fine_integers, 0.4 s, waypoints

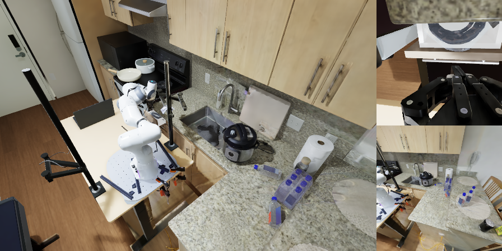R 424 639 194, -10 23 -97, -9 -97 -22, 1. Camera -324 -783 1353, 50 56 -66, 74 -67 0
42441,63949,19447,-29110,1110,1609,67

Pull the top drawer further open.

43485,61074,17476,-29346,1206,940,2
